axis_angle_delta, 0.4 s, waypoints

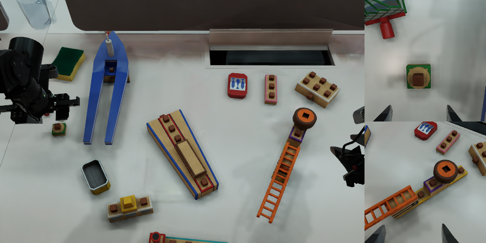R 324 -303 187, 65 39 -65, 53 -85 1, 50. L 444 313 74, 25 3 -97, 14 -99 0, 47. Camera -3 -8 719, 57 2 -82, 3 -100 0

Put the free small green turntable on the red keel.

right position: 0.0 -0.3 0.2; rotation: 0.65 0.08 0.75 1.2; gripper: 5.1
left position: 0.1 0.3 -0.4; rotation: 0.79 0.20 0.58 0.8; gripper: 4.7
